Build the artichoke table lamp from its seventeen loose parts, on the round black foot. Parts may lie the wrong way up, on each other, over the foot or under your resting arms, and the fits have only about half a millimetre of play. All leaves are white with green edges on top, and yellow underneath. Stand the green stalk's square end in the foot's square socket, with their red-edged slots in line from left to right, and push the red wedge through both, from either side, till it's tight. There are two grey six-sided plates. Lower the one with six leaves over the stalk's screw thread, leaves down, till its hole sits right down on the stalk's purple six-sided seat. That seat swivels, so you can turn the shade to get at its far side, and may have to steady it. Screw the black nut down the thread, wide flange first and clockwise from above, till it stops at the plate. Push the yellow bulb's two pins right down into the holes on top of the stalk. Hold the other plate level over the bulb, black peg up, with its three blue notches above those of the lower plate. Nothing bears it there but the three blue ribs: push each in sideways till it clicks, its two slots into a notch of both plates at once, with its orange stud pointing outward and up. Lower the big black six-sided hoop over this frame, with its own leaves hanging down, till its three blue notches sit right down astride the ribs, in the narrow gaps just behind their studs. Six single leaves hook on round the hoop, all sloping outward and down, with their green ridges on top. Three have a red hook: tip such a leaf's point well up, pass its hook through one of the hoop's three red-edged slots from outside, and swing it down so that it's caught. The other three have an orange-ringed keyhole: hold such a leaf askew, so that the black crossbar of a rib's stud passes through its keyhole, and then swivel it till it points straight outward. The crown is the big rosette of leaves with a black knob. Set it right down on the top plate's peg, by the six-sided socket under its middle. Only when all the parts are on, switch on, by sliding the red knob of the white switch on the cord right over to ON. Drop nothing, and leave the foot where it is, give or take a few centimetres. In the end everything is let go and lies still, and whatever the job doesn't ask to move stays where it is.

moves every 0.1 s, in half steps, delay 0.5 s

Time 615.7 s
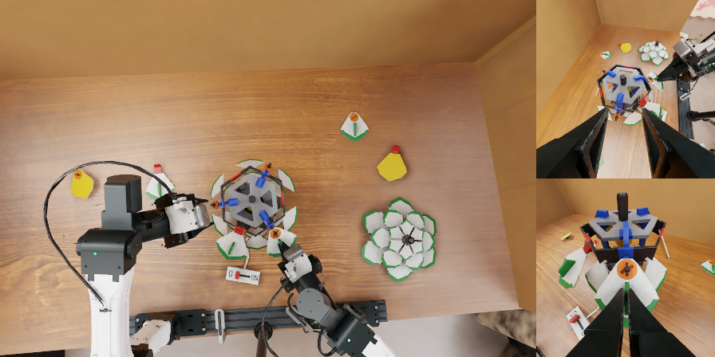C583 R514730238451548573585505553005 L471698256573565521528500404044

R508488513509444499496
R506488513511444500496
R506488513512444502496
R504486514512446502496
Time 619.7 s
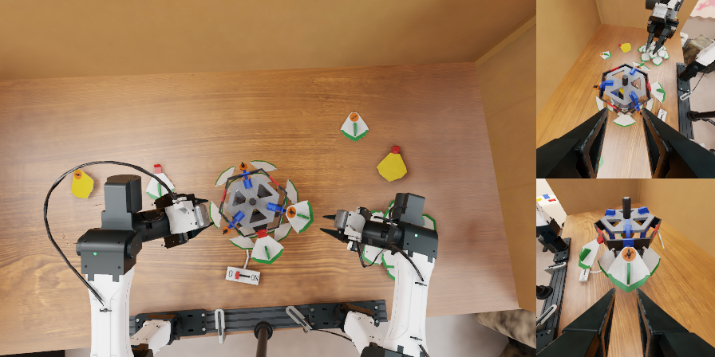C583 R539725252416550520527505596026 L471698256573565521528500404044

R501480504507502509500
R501480504507502511500
R501480504507502511500
R500480506507502509500
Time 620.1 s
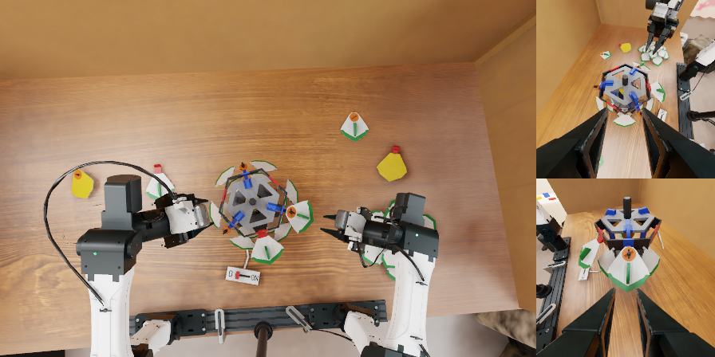C583 R539725252416550520526504596026 L471698256573565521528500404044

R498480506507502511500
R499480504507502511500
R499480504505502510500
R499480504505502510500
R499480504507502511500
R499480504507502511500
R499480504507502511500
R499480504507502511500
R499480504507502511500
R499482504506500508500
R497488501504500506500
R499492502
R501494503
R501496503
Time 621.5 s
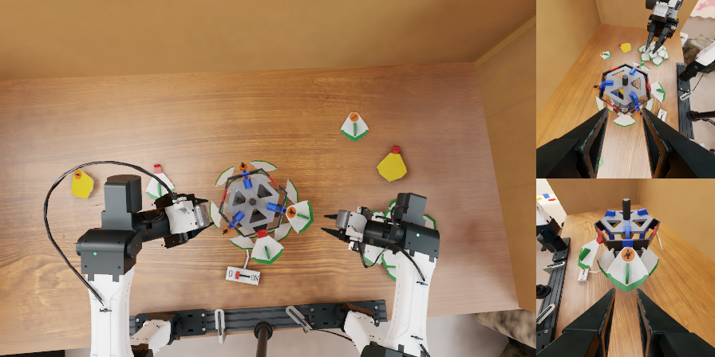C583 R539724253415548522527504596026 L471698256573565521528500404044

R501496503
R501496503
R513506524497512497500 L513512505
R525518545493524491500 L525522509
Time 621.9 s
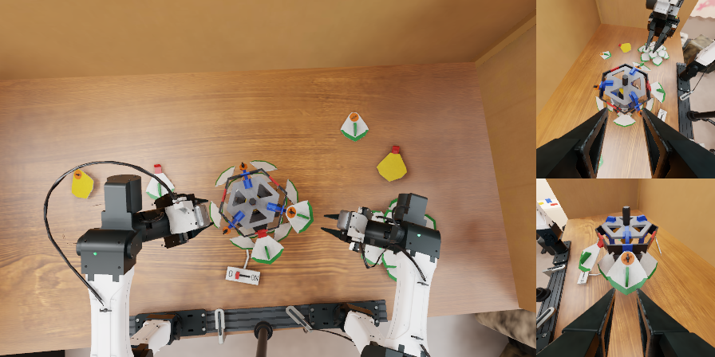C583 R539723253414546522526503596026 L471698256573565521528500404044

R537532564481540489510 L543542511496498499500
R544546568468552489510 L555556506492496499500
R552560575455564489505 L560558504492494499500
R559572580449574489500 L556556503491494501500
R557574575450572491511 L549550500489492500500
R550578562449566493510 L542546502491492501500
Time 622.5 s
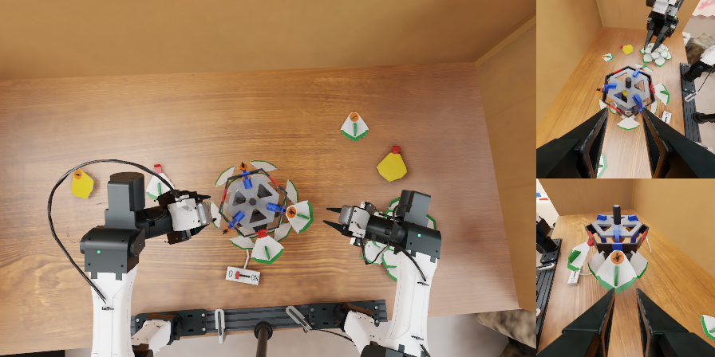C583 R541724259417547529532497595029 L473700259574563523527504404044

R548580568453566490506 L534542501491492501500
R556580583458570486500 L529540502490492503500
R559566586465568484510 L523538502490494503500
R558552582470566483509 L518538502492494504500
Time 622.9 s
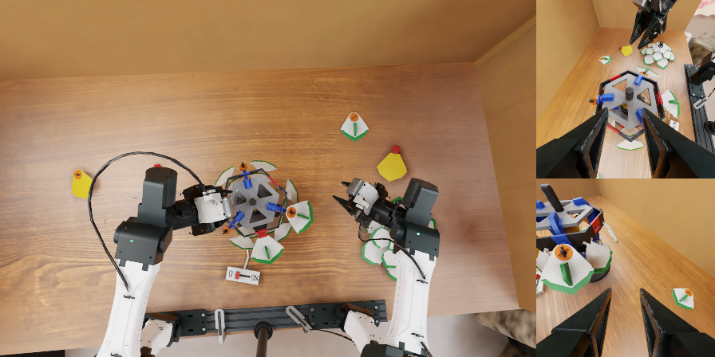C583 R552729276435557550561500579041 L486709262575562522525504403044

R562548589473570480508 L512538502492494504500
R568552604474574478500 L511536500490496503500
R569558607474576476500 L506532500492496504500
R570560603474576476500 L506530500492496504500
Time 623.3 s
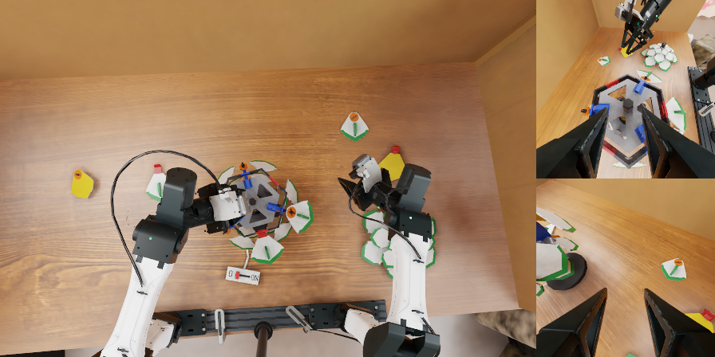C583 R558740285452569554580510560050 L491712263575562523526504404044

R550552577481558481500 L504530499492496504500
R531546557491540484500 L504528499492496504500
R514536539496524488500 L504528499494498504500
R503528533499516491500 L504528499494498504500
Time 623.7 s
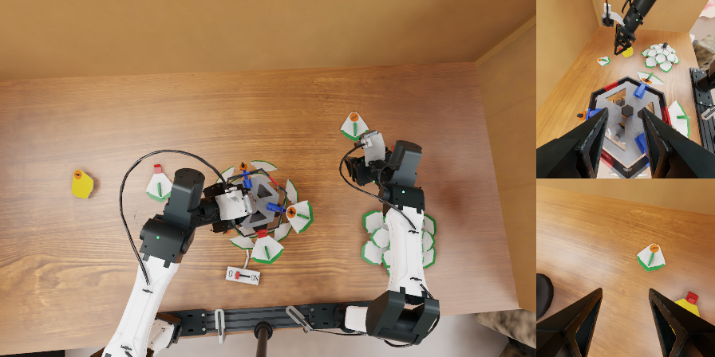C583 R568749303478581554596508527060 L494715264575562523527503404044

R498520529500510494500 L503526499494498504500
R498514525502508494500 L501526498495498502500
R497512522502506494500 L501524498495498502500
R495512520502504494500 L501524498495498502500
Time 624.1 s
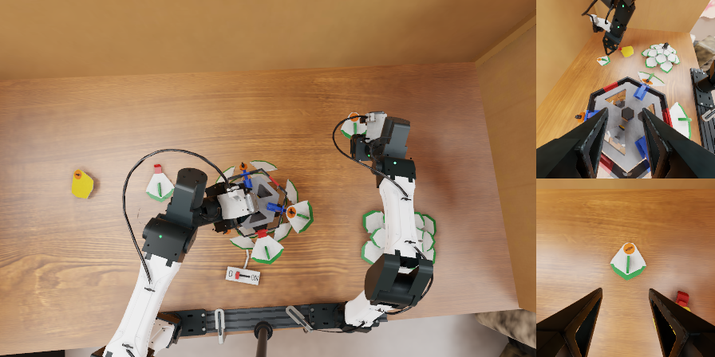C583 R573757312494587549600503506060 L494715264575562523528503404044

R493512519500504494500 L501522496495498502500
R493512519500504494500 L501522496495498502500
R495508515500504494500 L499522496492498504500
R496506511502504494500 L499520496495498502500
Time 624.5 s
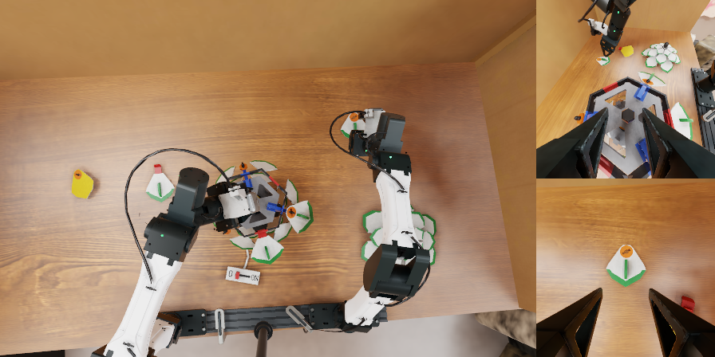C583 R573760315496587549600503503060 L495716264575562523528503404044

R497504509502504494500 L501520498495498502500
R497504509499504496500 L501520496495498502500
R495506507499504496500 L501520496495498502500
R495506507499504496500 L499520496495498502500
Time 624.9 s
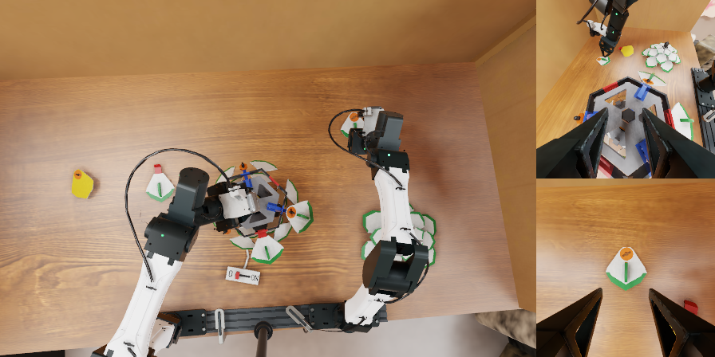C583 R572762316497587549600502503060 L495716264575562523528503404044

R496506505499504496500 L499520496495498502500
R496506505499504496500 L501520496495498502500
R496506505 L501520496495498502500
R496506505 L499520496495498502500
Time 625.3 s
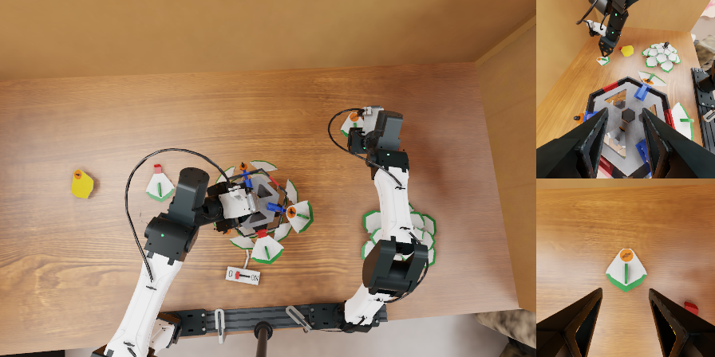C583 R573761317497587550600502502060 L495716264575562523528503404044

R496506505499504496500 L499520496495498502500
R496506505 L501520496495498502500
R498506506 L501520496495498502500
R501504504 L499520496495498502500
R501502504 L499520497495498502500
R500502506 L499520496495498502500
R500502506 L501520498495498502500
R500502506 L501520496495498502500
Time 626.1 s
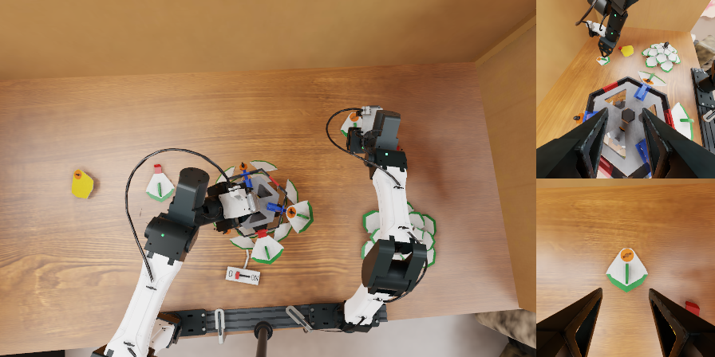C583 R572762317498587549600501501060 L495716264575562523528502404044

R500500506 L499520496495498502500
R500500506 L499520496495498502500
R500500506 L501520496495498502500
R500500506 L501520498495498502500
R500500506 L499520497495498502500
R500500506 L501518496495498502500
R501500504 L501520498495498502500
R499498504 L499518497495498502500
R499498504 L499520497495498502500
R499500504 L501522496495498502488
R499498504 L501526496495498502488
R499500504 L502530494495498502481
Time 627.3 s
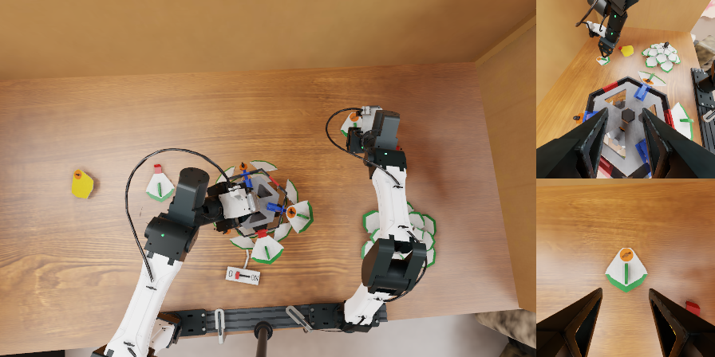C583 R572762317499587549600501501060 L495716264575562523528502404044

R499500504 L505532493494498504487
R499498504 L503526492495498502474
R499498504 L499522496497498503480
R499500504 L497522497497496503486
R499500504 L498522495497498503486
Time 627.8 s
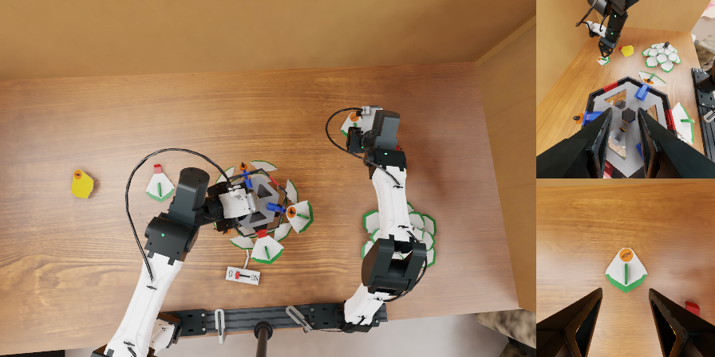C583 R572762317499587549600501501060 L495717264575562523528502404030

R499500504 L498522495496498505486
R499500504 L496522494496498505490
L496522494496498505490
L496522494496498505490
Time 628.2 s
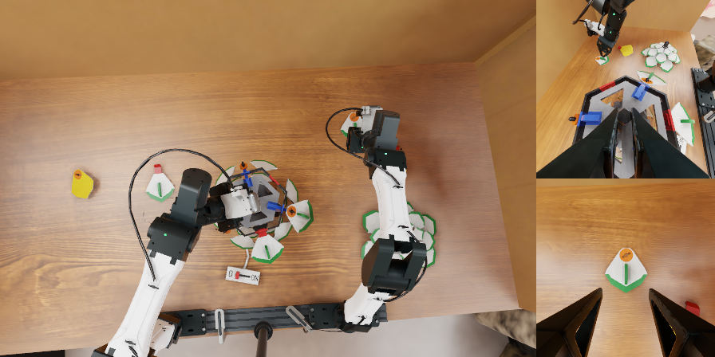C583 R572762317499587549600501501060 L496718264575562523528502404016

L496522494496498505490
L496522494496498505490
L496522494496498505490
L497520497496498505490
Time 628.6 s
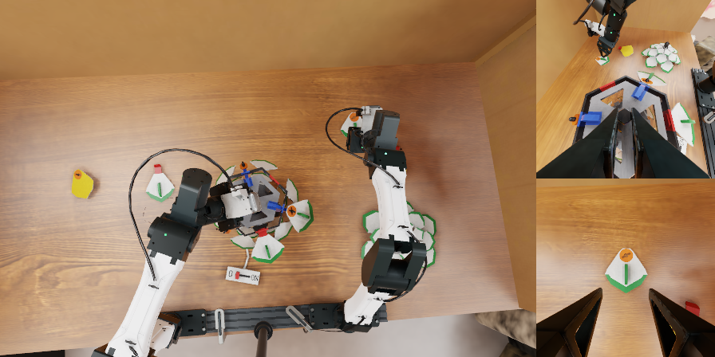C583 R572762317499587549600501501060 L496718264575562523528502404016

L496520499496498505490
L496520499496498505490
L496520499496498505490
L496520499496498505490
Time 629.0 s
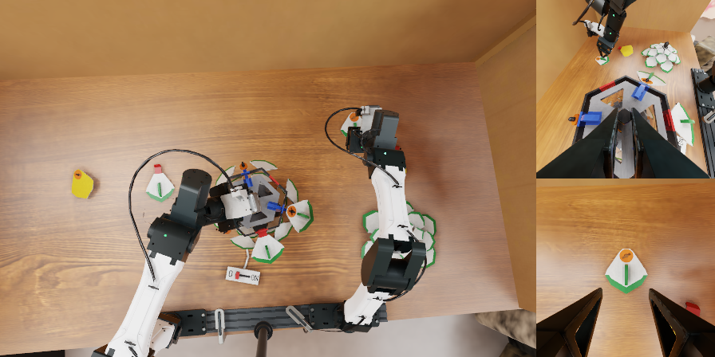C583 R572762317499587549600500501060 L496718264575562523528502404016

L496520499496498505490
L496518499497490503490
L498516499497484503490
L496512499494476504490
L496512501494472504490
L495512502494468504490
L495512502492464504490
L492512504493460502490
L492512506493458502490
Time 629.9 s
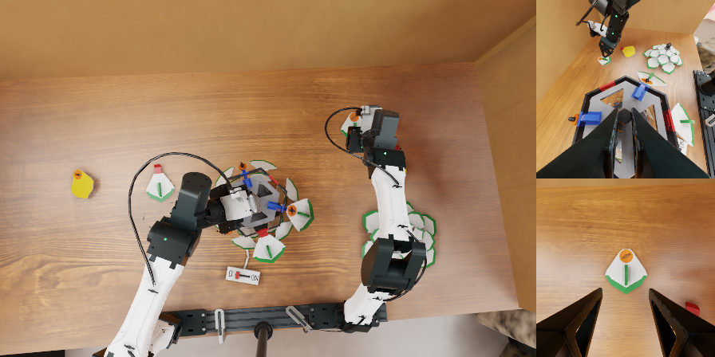C583 R572762317499587549600500501060 L496718264575561527532502405016

L489512507493456502490
L489512507493454502490
L487512506493452502490
L487512506494452500490
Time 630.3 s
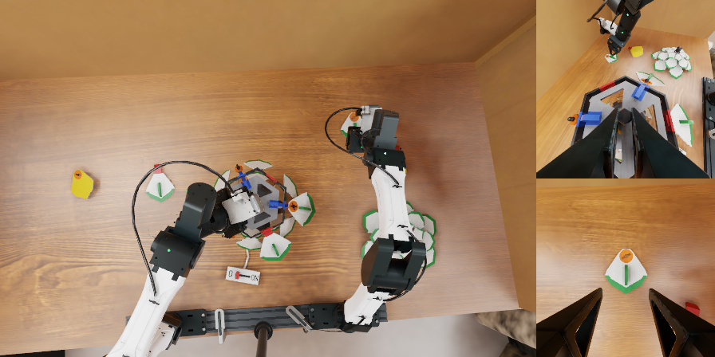C583 R572762317499587549600500501060 L496718263569562538546502411016

L487512506494452500490
L485512506494452500490
L485512506494452500490
L485512506496454499490
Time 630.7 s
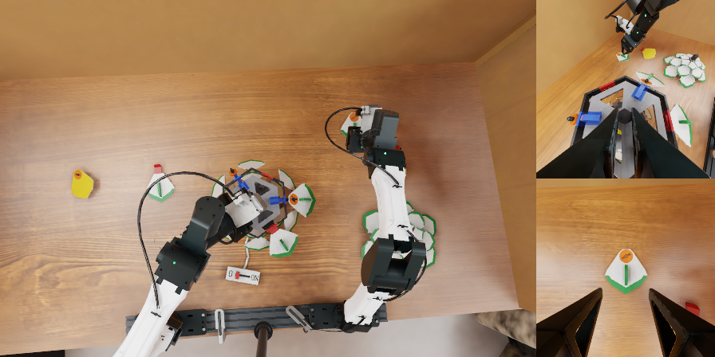C583 R572762317499587549600500501060 L497718264562562549561502421016

L486512504496454499490
L486512504496456499490
L486510504494458498490
L488510504494462498490
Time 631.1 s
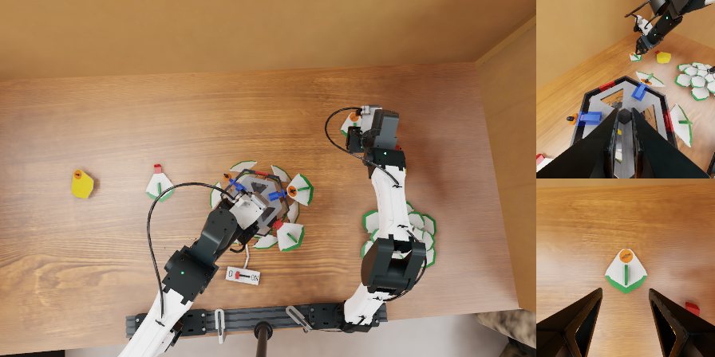C583 R572762317499587549600500501060 L497718264549562561578502437016

L490510505494464498490
L494508506496468499490
L495508507496476499490
L496508505496484501490
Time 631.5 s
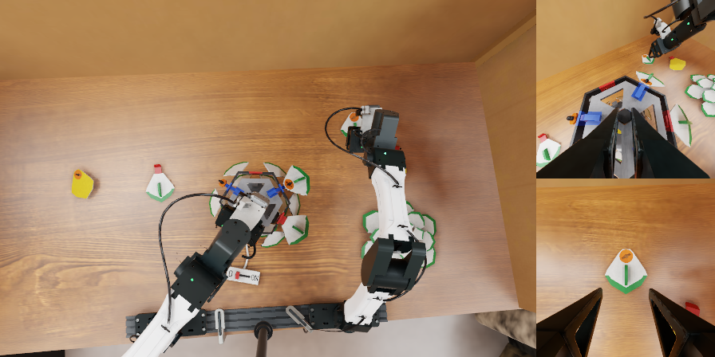C583 R572762317499587549600500501060 L496718264538562569587501451016

L497510503496490501490
L501510504496494501490
L501510503496496501490
L501510503
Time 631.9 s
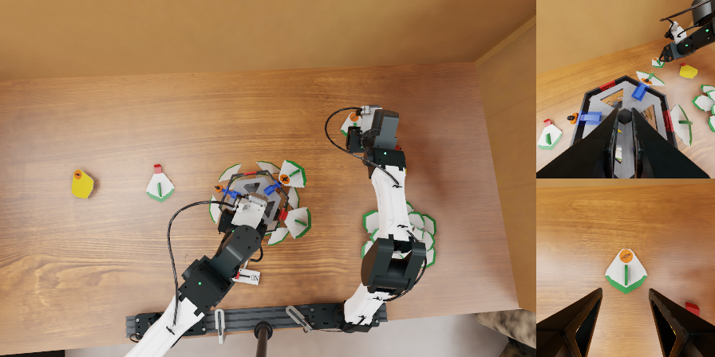C583 R572762317499587549600500501060 L495718264526561575594501466016

L501510503
L501510503
L501510503
L501510503
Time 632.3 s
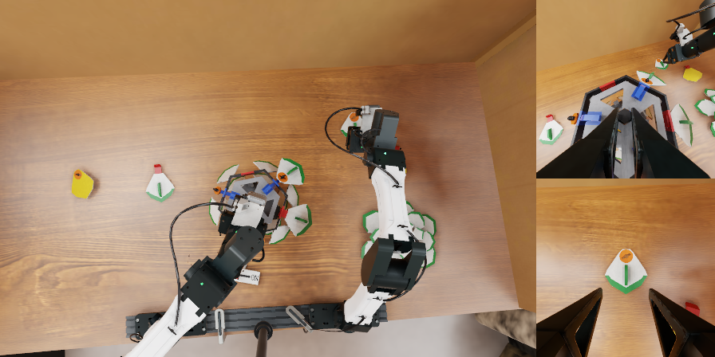C583 R572762317499587549600500501060 L495718264524561575595501469016

L501510503
L501504498497500501526
L499500496500502500526
L499498497502500501520
L501490498
L501488498
L500486500
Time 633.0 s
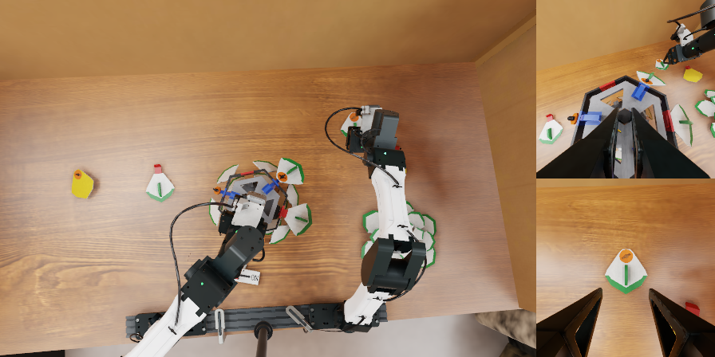C583 R572762317499587549600500501060 L495718264524562575595501470021

L497482497
L496478492
L491466476
L485450463506500496500
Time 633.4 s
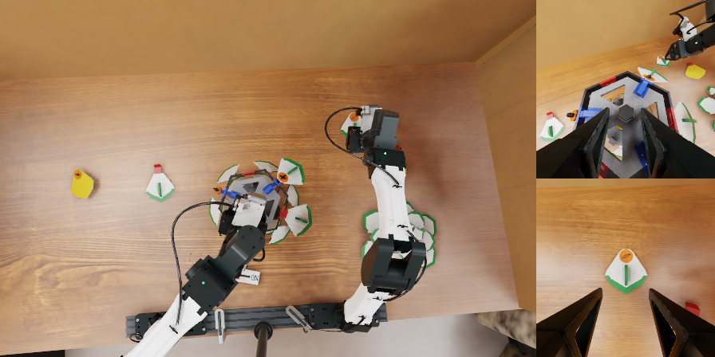C583 R572762317499587549600500501060 L495720264523563574595501469040

L465430454508496494500
L448416454511492491500
L416434475514484490506
L393456492518476489506
L375504501515474493500
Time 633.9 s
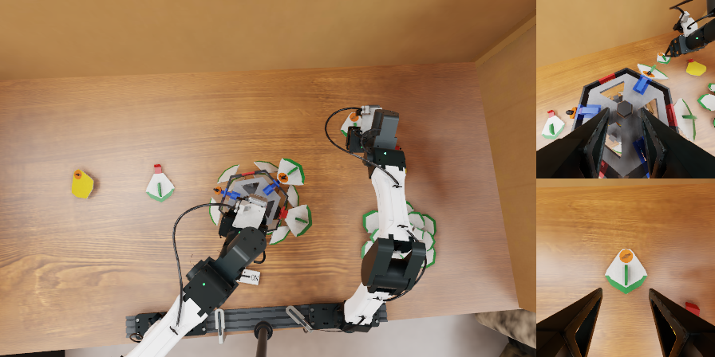C583 R572762317499587549600500501060 L494720260522566572595503468040

L375536505514474496500
L389550504511480500507
L403554500509484499507
L411554499509488499508
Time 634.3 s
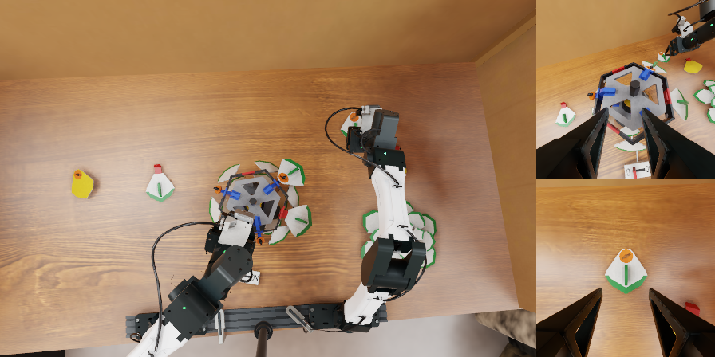C583 R572762317499587549600500501060 L483713254520563575596501473046

L417558496509490499505
L420564498509492499500
L422570498509492499500
L422578498506494500500
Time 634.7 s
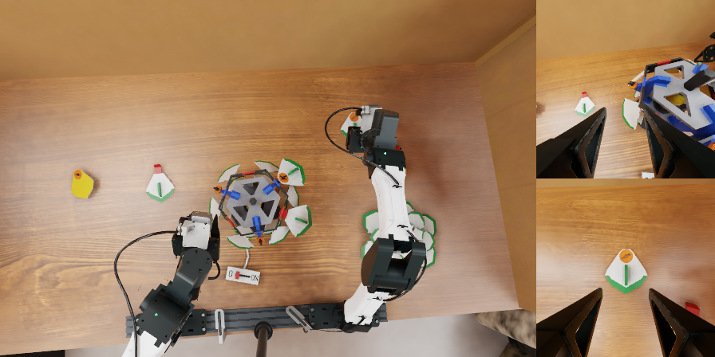C583 R572762317499587549600500501060 L464721255508559580599502489051

L425584497506494500500
L431588497506496500500
L437594497506498500500
L447600501502500501500
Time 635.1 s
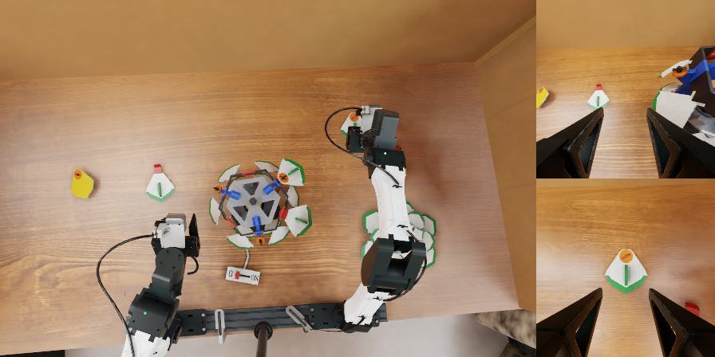C583 R572762317499587549600500501060 L448734256499556583600501501056

L454604499500500500500
L472578514
L483556524
L495522532500506500500
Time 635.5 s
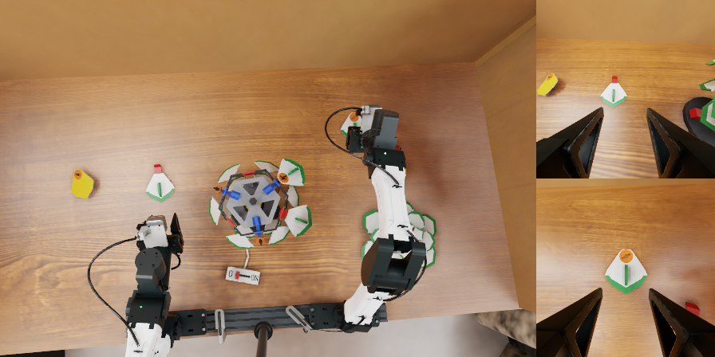C583 R572762317499587549600500501060 L433749256490552585599500511056

L498502537504504501500
L498480542510504501500
L498468548512504502500
L499466544514504503500
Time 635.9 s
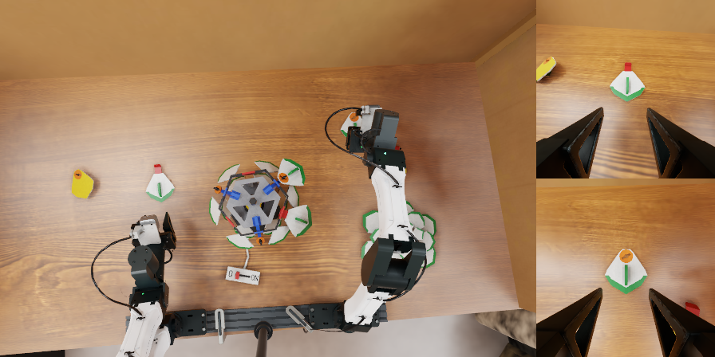C583 R572762317499587549600500501060 L424767257487553584599500515056

L500466542514504503500
L499470540512504502500
L497468539512502502500
L498466537512502502500
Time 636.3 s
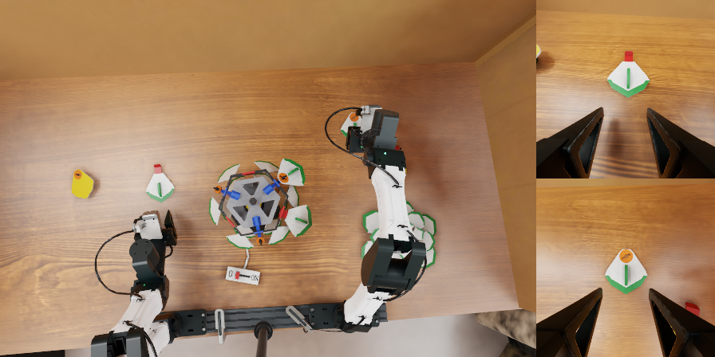C583 R572762317499587549600500501060 L424772259488556582599500515056

L499466534512502502500
L498466529512502502500
L499470527512502502500
L499470527512502502500
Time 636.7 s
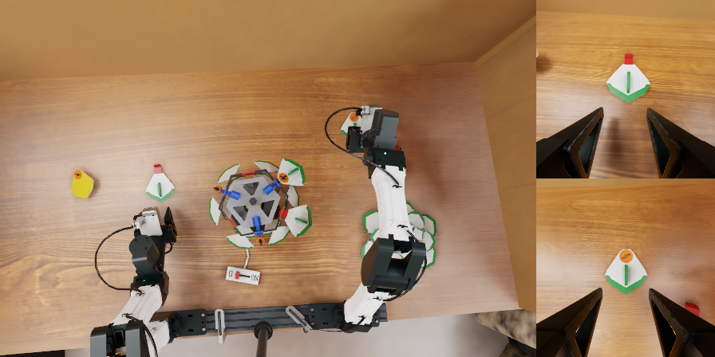C583 R572762317499587549600500501060 L423772261488556582599500515056

L499470527512502502500
L500468525512502502500
L500468525512502502500
L500468525512502502500
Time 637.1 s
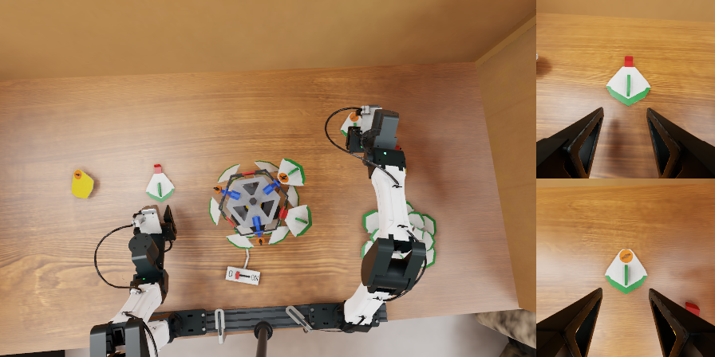C583 R572762317499587549600500501060 L423771262488556582599500515056

L500468525512502502500
L500468525512502502500
L498472523509502503500
L499480515508502503500
L501486509
L500490506
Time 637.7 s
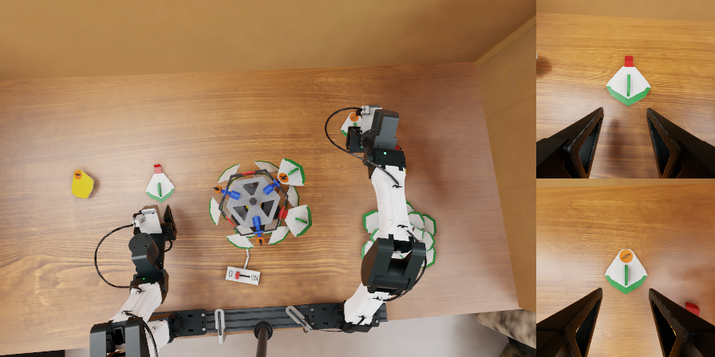C583 R572762317499587549600500501060 L423771262488555582599500515056

L501492504
L501492504
L501492504
L501492504
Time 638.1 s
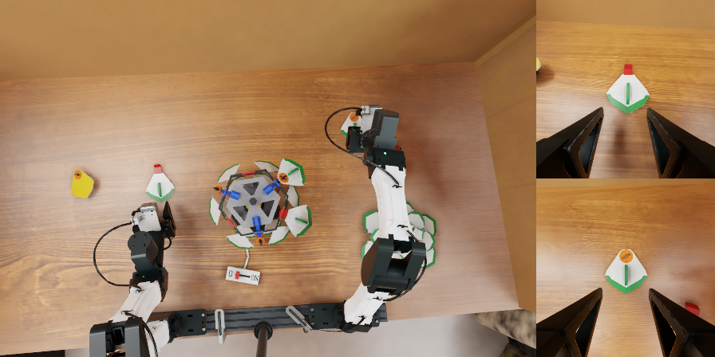C583 R572762317499587549600500501060 L423769265488553584599500514056

L501492504
L501492504
L501492504
L501492504
L501492504
L501492504
L499494504
L499494502
L499496502
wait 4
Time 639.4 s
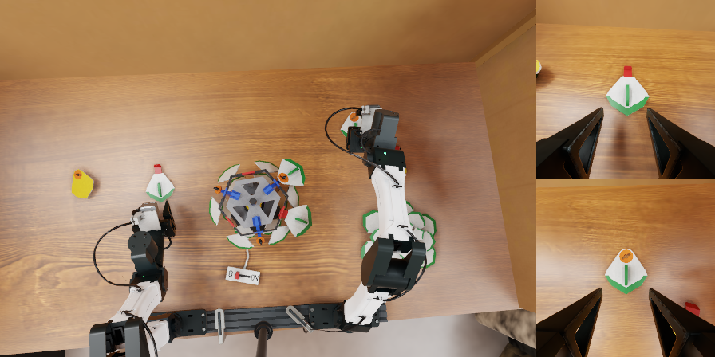C583 R572762317499587549600500501060 L423768265488552585599500514056

L500508523501500498485
L502518543501500496485
L502526537498500495492
L503536527493500495486
L502532526495500496486
L501530528495500496493
L501530522495498496500
